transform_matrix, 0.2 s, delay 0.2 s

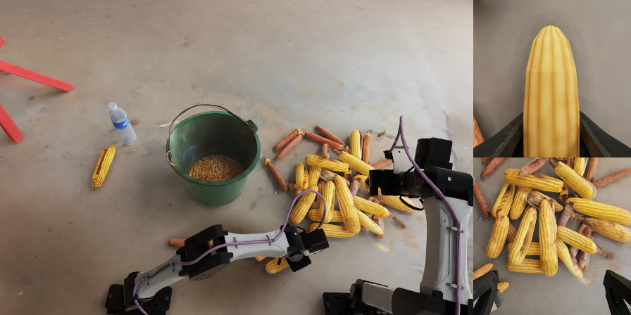R 284 -380 308, 49 2 -87, 3 -100 -1, 90. L 147 -168 14, 11 -23 -97, -90 -43 0, 38. Camera -114 30 1004, 56 2 -83, 3 -100 0
right matrix: 0.869 0.025 0.494 0.284 0.016 -1.000 0.022 -0.380 0.495 -0.011 -0.869 0.308; gripper: 0.090
left matrix: 0.416 -0.903 0.111 0.147 -0.873 -0.430 -0.229 -0.168 0.255 -0.002 -0.967 0.014; gripper: 0.038

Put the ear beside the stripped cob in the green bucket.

left matrix: 0.503 -0.857 0.114 0.153 -0.832 -0.516 -0.204 -0.152 0.234 0.008 -0.972 0.056; gripper: 0.034
